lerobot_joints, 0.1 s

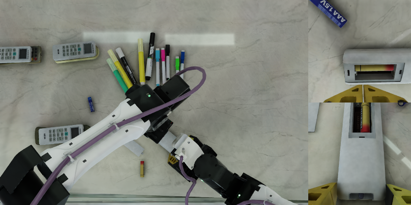R joints 56 84 13 30 3 4, 186 -58 13, 48 57 -67, 77 -64 0, 44. L joints -49 116 87 -61 0 -9, 248 20 51, -2 1 -100, -64 -77 0, 0. Camera 151 -1 847, 20 1 -98, 0 -100 -1
{"right_j1.pos": 55.6, "right_j2.pos": 83.9, "right_j3.pos": 12.7, "right_j4.pos": 29.6, "right_j5.pos": 3.4, "right_j6.pos": 3.9, "right_grip.pos": 47, "left_j1.pos": -49.0, "left_j2.pos": 116.4, "left_j3.pos": 87.2, "left_j4.pos": -61.2, "left_j5.pos": -0.3, "left_j6.pos": -9.4, "left_grip.pos": 0}

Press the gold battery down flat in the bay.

{"right_j1.pos": 55.6, "right_j2.pos": 83.9, "right_j3.pos": 12.7, "right_j4.pos": 29.6, "right_j5.pos": 3.4, "right_j6.pos": 3.9, "right_grip.pos": 36, "left_j1.pos": -49.0, "left_j2.pos": 115.2, "left_j3.pos": 88.1, "left_j4.pos": -62.8, "left_j5.pos": -0.4, "left_j6.pos": -9.4, "left_grip.pos": 0}
